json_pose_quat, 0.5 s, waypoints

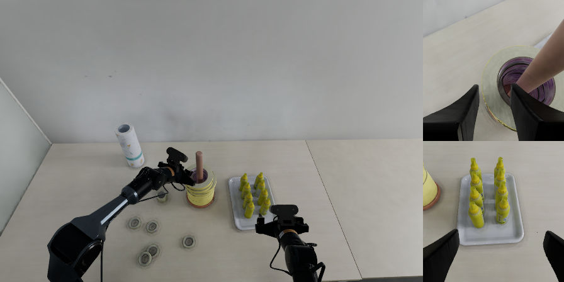R 217 -303 204, 76 -5 -65, -4 -100 3, 99. L 421 14 197, 58 -41 -70, -57 -82 0, 35. Camera -92 -54 963, 66 -4 -75, -4 -100 2
{"right": {"position": [0.217, -0.303, 0.204], "rotation": [0.021, 0.908, -0.010, 0.418], "gripper": 0.099}, "left": {"position": [0.421, 0.014, 0.197], "rotation": [0.117, 0.880, -0.275, 0.368], "gripper": 0.035}}

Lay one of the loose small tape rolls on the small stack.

{"right": {"rotation": [0.020, 0.909, -0.010, 0.417], "gripper": 0.100}, "left": {"position": [0.357, 0.074, 0.182], "rotation": [0.094, 0.914, -0.252, 0.304], "gripper": 0.063}}
